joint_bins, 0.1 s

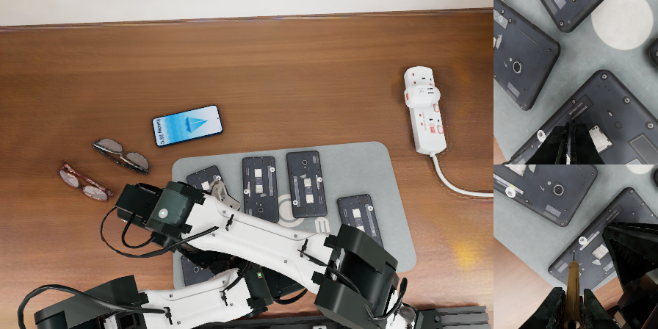R joints 64 119 101 -74 0 103, 164 108 103, -1 -2 -100, -61 -80 2, 10. L joints -73 94 43 -40 -31 -30, 156 50 24, 48 17 -86, -55 -71 -44, 0. Camera 35 20 886, 34 0 -94, -3 -100 -1

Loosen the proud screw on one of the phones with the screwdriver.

128 128 127 128 128 128 0 128 128 128 128 128 127 0
